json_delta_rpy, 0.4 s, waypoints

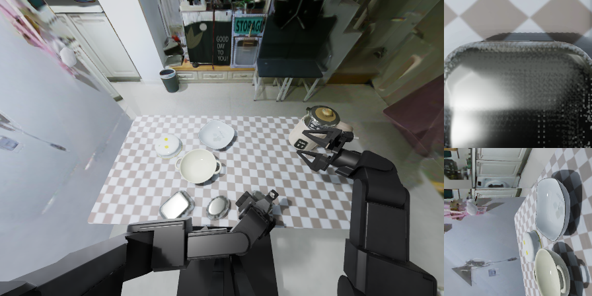R 457 -240 237, 66 70 -28, -16 -24 -96, 99. L 277 -106 34, 32 -30 -90, -71 -71 -1, 96. Base. Camera 219 26 615, 50 2 -87, 2 -100 -1

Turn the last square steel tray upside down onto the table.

{"right": {"grip": 1.00}, "left": {"position": {"x": -1.6, "y": -0.4, "z": -2.0}, "rotation": {"roll": 0.1, "pitch": 0.4, "yaw": -0.2}, "grip": 1.00}}
